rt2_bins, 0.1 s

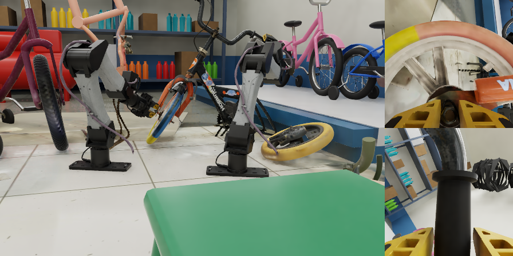R 522 -342 447, 74 34 58, -39 -50 78, 34. L 347 118 146, 79 -46 -41, 16 -49 86, 15. Camera -1040 -187 361, 97 10 -20, 10 -99 1

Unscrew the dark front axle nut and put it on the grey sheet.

0 128 128 128 128 128 128 255 128 128 128 128 138 134 255
